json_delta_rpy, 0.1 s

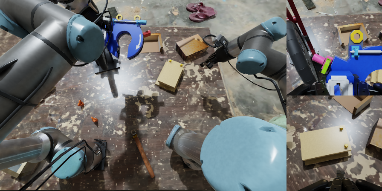R 485 -347 218, 21 27 -94, 78 -62 0, 0. L 522 169 397, 37 -14 -92, -17 -98 9, 51. Camera 82 12 780, 36 -3 -93, -1 -100 2

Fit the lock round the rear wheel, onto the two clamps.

{"left": {"position": {"x": 2.9, "y": 21.6, "z": 13.9}, "rotation": {"roll": -0.8, "pitch": -3.1, "yaw": 2.9}, "grip": 0.13}}
